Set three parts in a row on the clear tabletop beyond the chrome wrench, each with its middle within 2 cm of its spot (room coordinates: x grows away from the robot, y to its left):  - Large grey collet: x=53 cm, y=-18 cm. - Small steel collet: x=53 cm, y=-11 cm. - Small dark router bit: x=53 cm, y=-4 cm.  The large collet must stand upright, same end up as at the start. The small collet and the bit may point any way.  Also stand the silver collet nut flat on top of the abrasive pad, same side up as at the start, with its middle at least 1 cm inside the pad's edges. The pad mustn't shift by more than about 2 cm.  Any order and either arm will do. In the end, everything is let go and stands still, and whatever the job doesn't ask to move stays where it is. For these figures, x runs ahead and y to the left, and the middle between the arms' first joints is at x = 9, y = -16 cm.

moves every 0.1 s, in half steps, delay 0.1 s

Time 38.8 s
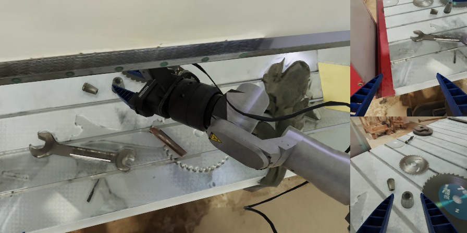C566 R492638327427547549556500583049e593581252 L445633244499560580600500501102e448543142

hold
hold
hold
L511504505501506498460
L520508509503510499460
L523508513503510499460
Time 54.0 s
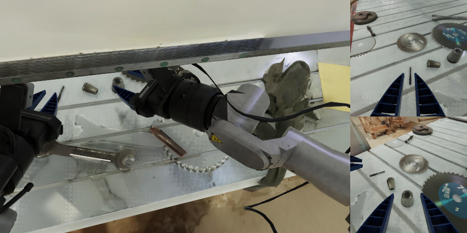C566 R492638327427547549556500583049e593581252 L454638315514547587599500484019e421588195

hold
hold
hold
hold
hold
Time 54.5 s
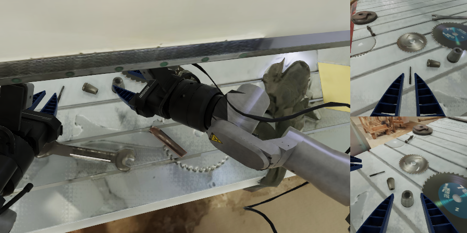C566 R492638327427547549556500583049e593581252 L454638315514547587599500484019e421588194

hold
hold
hold
hold
hold
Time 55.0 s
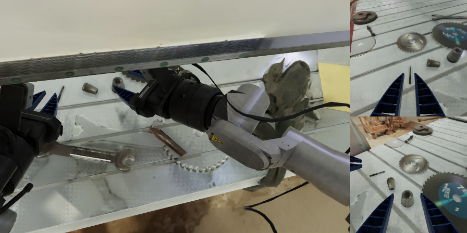C566 R492638327427547549556500583049e593581252 L454638315514547587599500484019e421588194

done
